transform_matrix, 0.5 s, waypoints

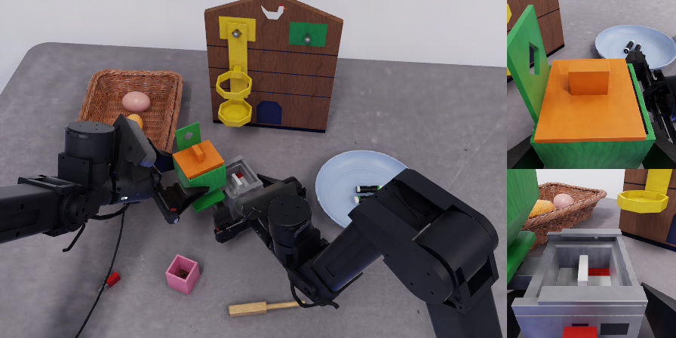R 391 50 58, 80 56 -21, 57 -82 -1, 84. L 354 122 132, 53 -74 -42, -81 -58 1, 64. Camera -131 -16 743, 64 5 -77, 9 -100 0
right matrix: 0.174 0.573 0.801 0.391 0.110 -0.819 0.563 0.050 0.979 -0.010 -0.206 0.058; gripper: 0.084
left matrix: 0.252 -0.811 0.528 0.354 -0.340 -0.585 -0.736 0.122 0.906 0.006 -0.423 0.132; gripper: 0.064

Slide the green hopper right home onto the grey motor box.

right matrix: 0.176 0.585 0.791 0.391 0.117 -0.811 0.573 0.052 0.977 -0.008 -0.212 0.054
left matrix: 0.252 -0.811 0.528 0.353 -0.340 -0.585 -0.737 0.122 0.906 0.006 -0.423 0.132; gripper: 0.023
